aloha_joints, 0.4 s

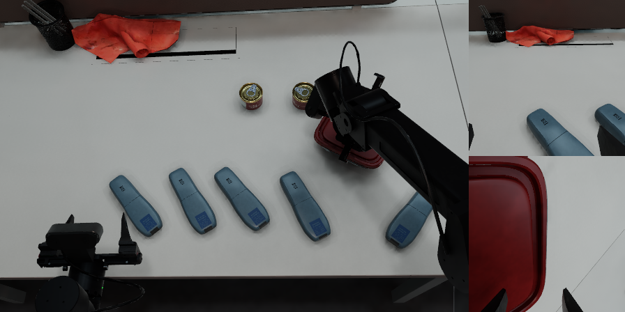R joints 23 121 97 -43 32 -43, 482 -179 94, 51 -32 -79, 70 -37 61, 38. L joints -1 0 2 -9 -6 3, 242 318 142, 98 8 -20, 7 -100 -6, 88. Camera 13 8 882, 43 9 -90, 5 -100 -8
[-0.014, -0.002, 0.037, -0.159, -0.111, 0.054, 1.00, 0.405, 2.118, 1.699, -0.745, 0.554, -0.743, 0.43]

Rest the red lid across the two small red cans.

[-0.014, -0.002, 0.037, -0.159, -0.111, 0.054, 1.00, 0.700, 1.959, 1.265, -0.370, 0.991, -0.586, 0.98]
